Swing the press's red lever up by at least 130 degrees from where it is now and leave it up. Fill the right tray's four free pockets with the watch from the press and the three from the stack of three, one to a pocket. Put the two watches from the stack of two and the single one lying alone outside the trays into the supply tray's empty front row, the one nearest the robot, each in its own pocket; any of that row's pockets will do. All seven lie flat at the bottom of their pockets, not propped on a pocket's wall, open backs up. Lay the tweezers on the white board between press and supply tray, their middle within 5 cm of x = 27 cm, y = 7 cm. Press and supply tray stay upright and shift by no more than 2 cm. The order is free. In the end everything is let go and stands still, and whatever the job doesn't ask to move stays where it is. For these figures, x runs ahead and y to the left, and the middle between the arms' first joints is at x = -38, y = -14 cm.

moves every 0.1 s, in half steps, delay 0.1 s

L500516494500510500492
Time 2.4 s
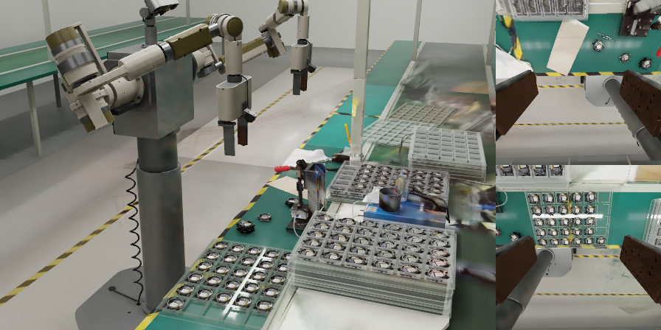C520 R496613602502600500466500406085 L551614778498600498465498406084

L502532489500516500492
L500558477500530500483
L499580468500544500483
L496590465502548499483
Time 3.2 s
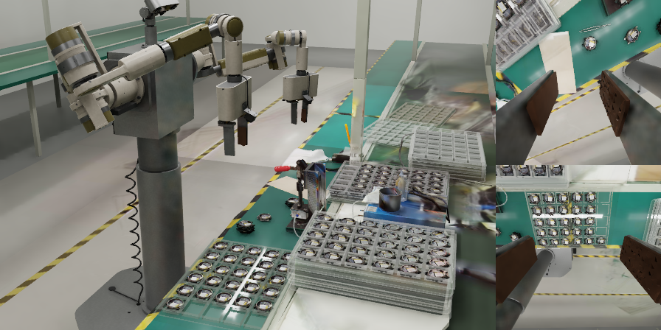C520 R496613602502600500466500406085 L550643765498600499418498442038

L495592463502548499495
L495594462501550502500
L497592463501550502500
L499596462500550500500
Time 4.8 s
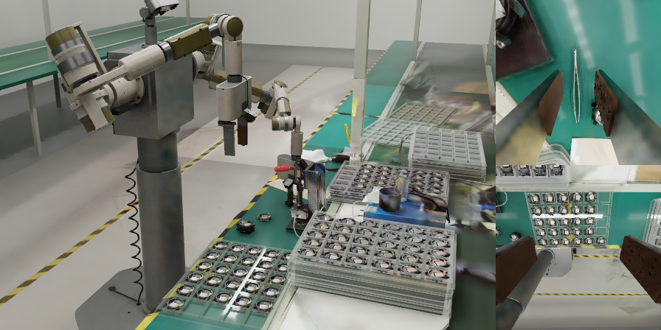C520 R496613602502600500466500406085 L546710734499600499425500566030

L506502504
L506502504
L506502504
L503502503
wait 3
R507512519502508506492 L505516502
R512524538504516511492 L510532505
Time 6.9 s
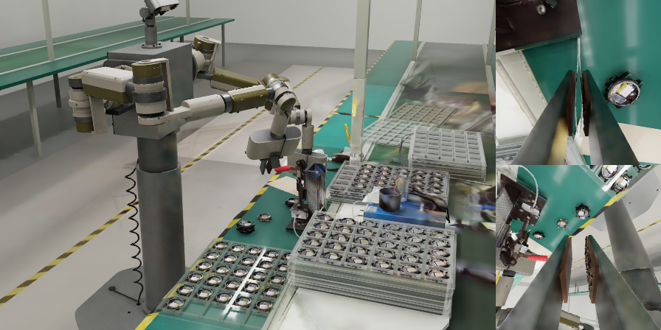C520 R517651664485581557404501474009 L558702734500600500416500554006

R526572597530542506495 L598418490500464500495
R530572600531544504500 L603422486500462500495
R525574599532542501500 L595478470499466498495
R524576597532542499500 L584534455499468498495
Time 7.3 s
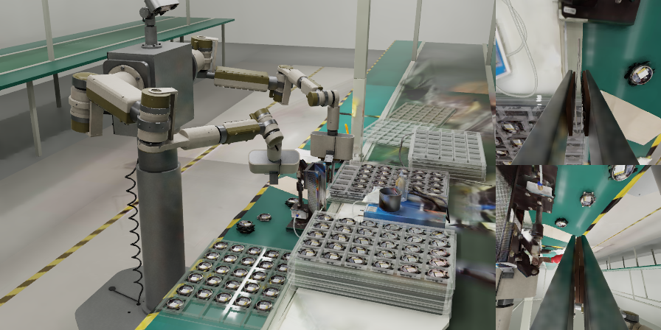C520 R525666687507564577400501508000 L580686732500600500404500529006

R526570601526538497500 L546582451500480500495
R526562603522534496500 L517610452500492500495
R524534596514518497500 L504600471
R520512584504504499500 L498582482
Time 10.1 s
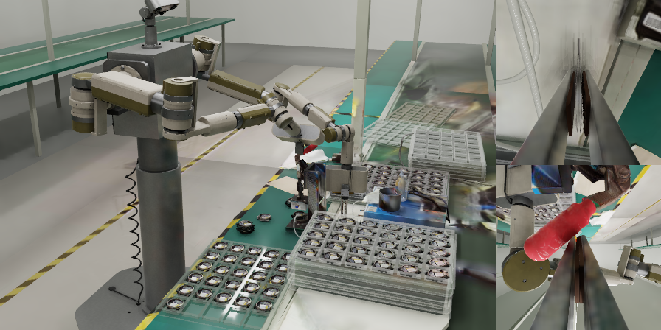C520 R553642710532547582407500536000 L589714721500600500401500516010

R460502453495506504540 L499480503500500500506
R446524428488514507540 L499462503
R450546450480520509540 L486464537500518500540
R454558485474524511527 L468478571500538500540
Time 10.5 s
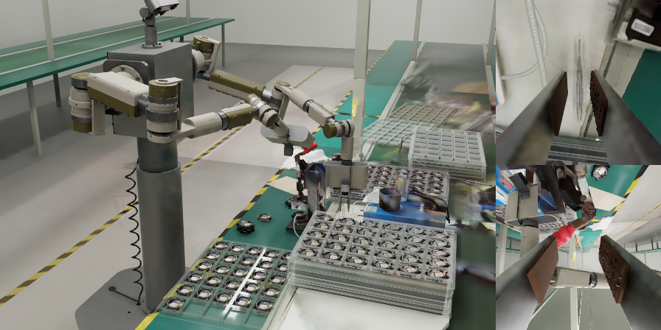C520 R545644700536554576410499543047 L588709722501600500402501519032

R453564498473526514514 L459490591500546500524
R454564497473526514500 L450496590500548500505
R449570499473528520500 L437496578500548500500
R442578499470532523500 L424494566500550500500
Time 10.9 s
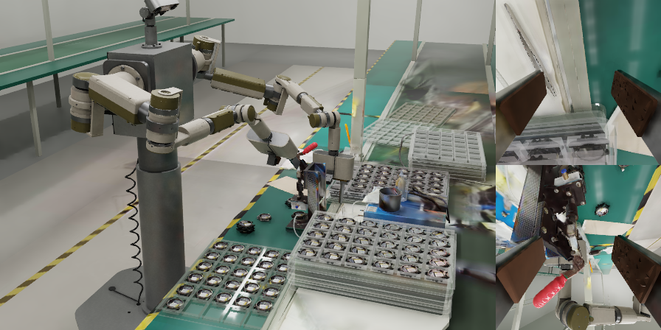C520 R535659697542573554422499562067 L578706738500600499415501552066

R439580503471532525500 L411494549501550502500
R437580503474532528500 L406492540501550502500
R436580504477534532500 L403492533500548500500
R437578501480534533500 L408494529500544500500
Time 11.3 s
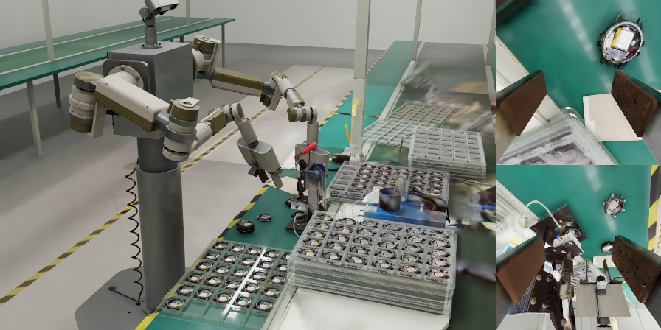C520 R522676695535590526441500581067 L559704748500600499441500581066

R436578504482532534500 L435510519500530500500
R437576503484532533500 L468524512500514500500
R439576501485532535500 L485516505
R437576503488532536500 L494504502
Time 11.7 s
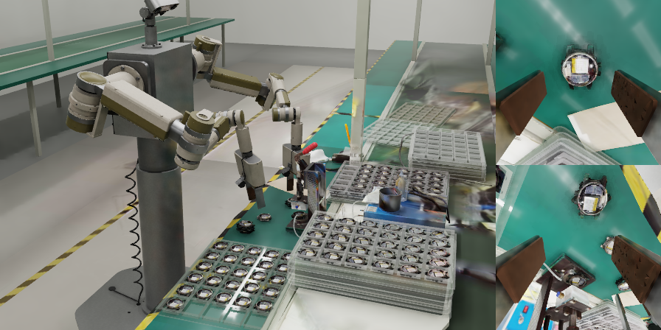C520 R509693694515599506464500593067 L547707752500600500458500591066

R457562505494522524500
R477548508500510511500
R488528502499504504500
R496506501
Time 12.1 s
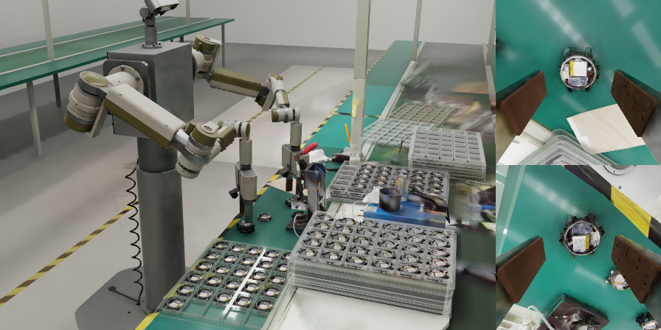C520 R501705695500600501477499597067 L546707752499600500458500591066

hold
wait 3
R503518501500492500500 L500520500
R503536501500486500500 L499538503500498500500
R499536503501492502492 L497538503500498500492
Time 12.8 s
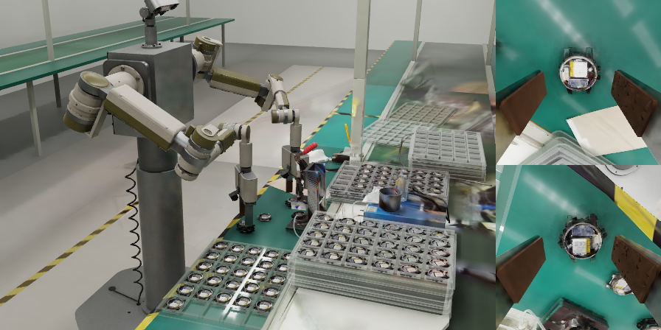C520 R501708695500600500474500597067 L546709752500600499458500591066

R499530503501498502492 L498532501500500500492
R498516501500498500483 L498516501500500500483
R498506501500500500483 L500506500500500500483
R500500500500500500483 L500500500500500500483
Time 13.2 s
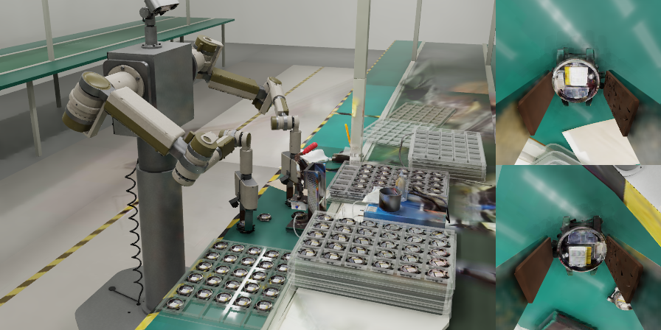C520 R501713695499600500471500596050 L546714752500600499457501590049

R502500499500500500485 L500500500500500500484
R499478498500500500486 L502480499500500500485
R498456494500498500492 L503458501500502500492
R494462447499488498492 L538440518500520500492
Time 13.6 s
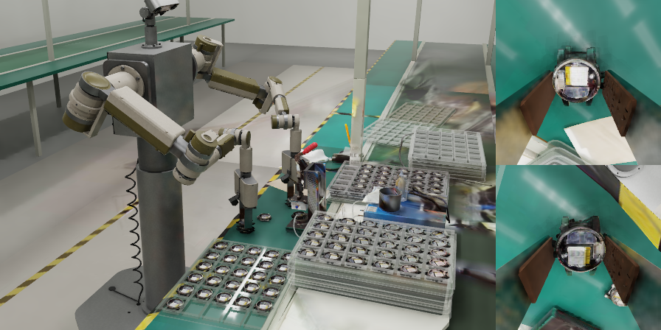C520 R501710696499600501470499596048 L547712752500600499458501591047

R488478400499478498492 L568434535500538500492
R484488378498474501490 L591438540499546498490
R484494372498474501490 L603446539500550500490
R481494371500476500490 L610458535500550500490
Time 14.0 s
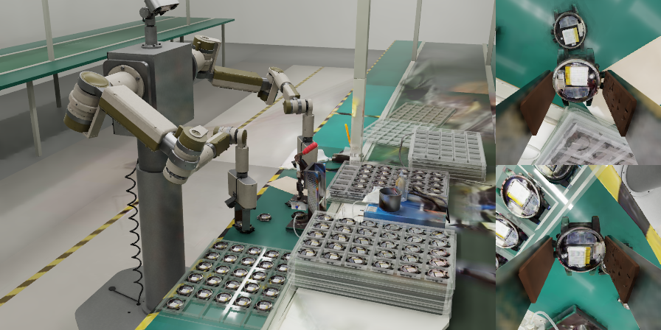C520 R498705676500600500454500589048 L561699758500600499488501599047

R479494370500476500490 L616466526499548498490
R476496368500476500490 L616474522499546498490
R474496369500476500490 L610482518500544500490
R470496368498474501490 L572504510500526500490
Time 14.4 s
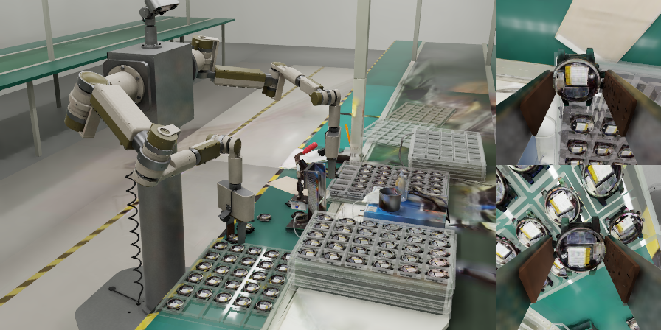C520 R493704649500600501437499578048 L586693765500600499526500597047

R465498368498476501490 L531526504500510500490
R461498374500476500490 L510520503
R458500373500476500490 L503506501
R455500374498476501490
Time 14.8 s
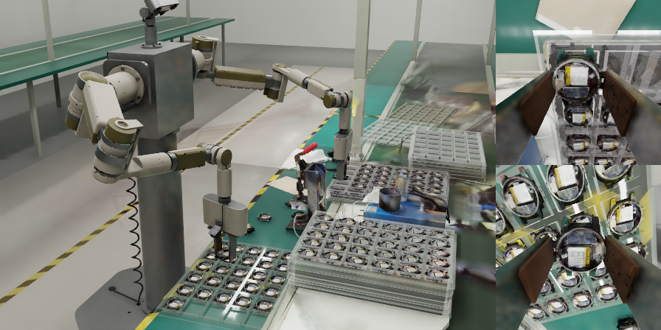C520 R485704623499600501422499562048 L593695767500600500534500594047

R451500375498476501490
R450502380500476500490
R448502379500476500490
R449504382498478501490
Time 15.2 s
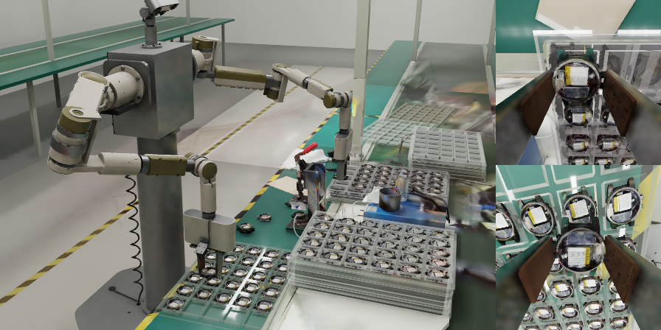C520 R475704597500600501410499544048 L593696767500600500534500594047

R452506390498478501490
R467520427500486500490
R483532464
R491520488
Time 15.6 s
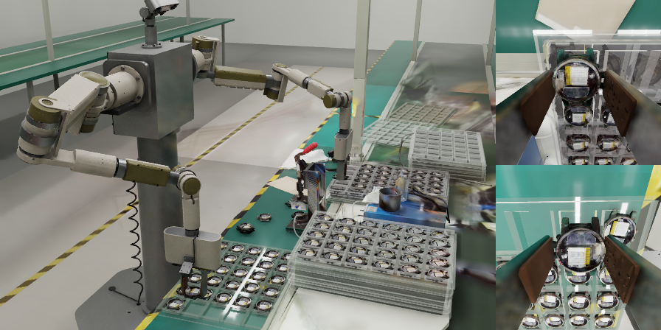C520 R467707579500600500405500532048 L593696767500600500534500594047

R497506497
hold
hold
R503516497 L503514497
R507530495 L507526495500502500490
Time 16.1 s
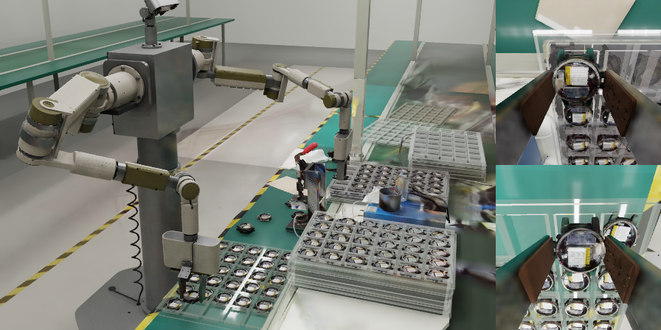C520 R467709578499600500405499532048 L593696766500600500534500594047

R504530499500502500490 L505528496
R502526499 L501522497
R500512500500500500514 L500510500500500500514
R501500502500500500512 L500500500500500500512
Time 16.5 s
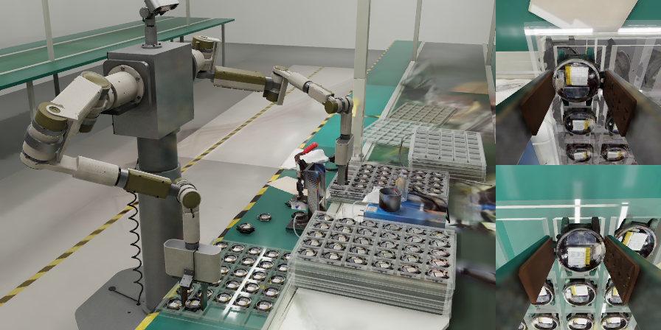C520 R467714577500600500405500533052 L594700766500600500535500594051

R501478504 L497480499
R503458508500498500500 L496462499
R524466549500484500508 L459482485500480500508
R543482591500472500508 L420510472500462500508
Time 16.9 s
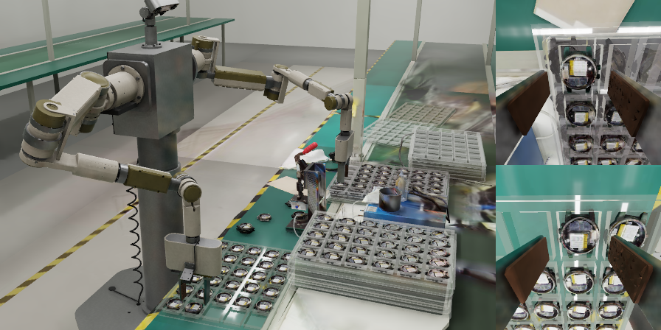C520 R468710579499600500405500530063 L593697765500600500531500595062

R549488612502468499500 L403524471500460500500
R550490616501466497500 L397528467500458500500
R550492620499464498500 L394528470500456500500
R550492620500464500500 L391526469500458500500
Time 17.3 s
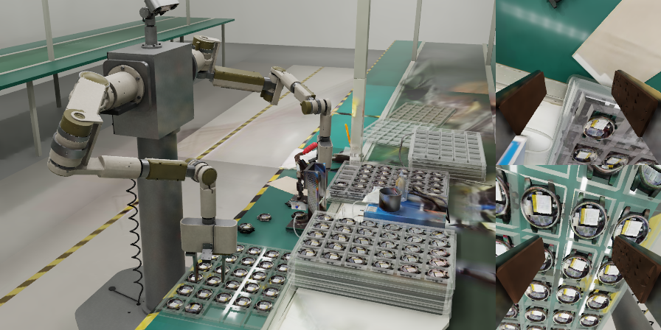C520 R478707602500600500400500506067 L571701758500600500499500600066

R546492622502464499500 L394526472500460500500
R544492622502464499500 L399526473500460500500
R541494626502464499500 L436528481500476500500
R538494622500466500500 L469530490500492500500
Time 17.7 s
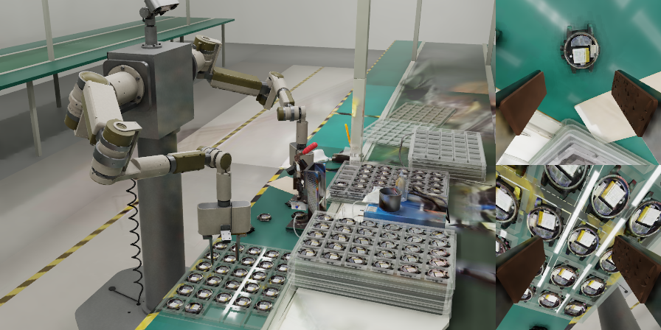C520 R487706627499600500402500481067 L551706753500600500469501595066

R533496626500466500500 L486520497
R528496626502464499500 L496506501
R525496627502464499500
R522498626500466500500
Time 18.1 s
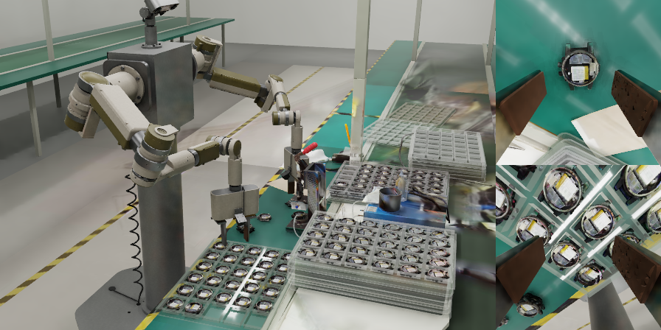C520 R494705653500600500410500456067 L548710752500600500467500594066

R519498629500466500500
R520498631502466499500
R518500625502466499500
R517500624500466500500
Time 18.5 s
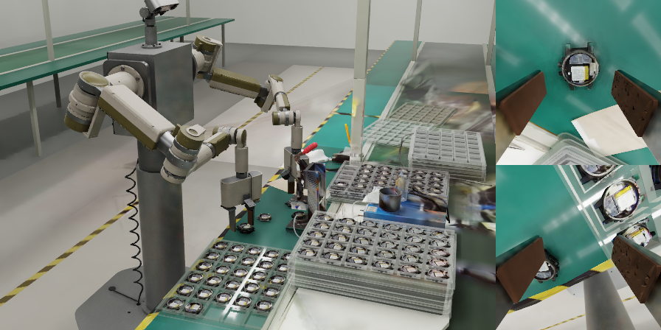C520 R498704679500600500424500434067 L548710752500600500467500594066

R511512583500478500500
R506524551502490499500
R501518521
R499504504
